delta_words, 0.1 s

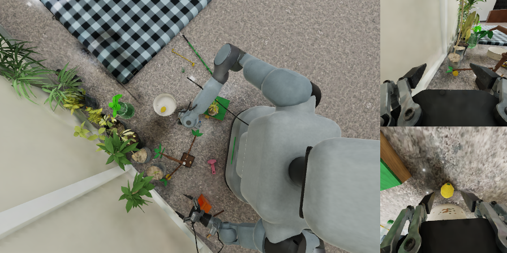R -71 1217 136, -21 97 14, -57 0 -82, 65. L -72 1020 -371, -87 28 41, 43 2 90, 101. Camera 1251, -1 100 6, 100 1 0

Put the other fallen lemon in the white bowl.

R down 8 away 2 tipaway 0 open 1
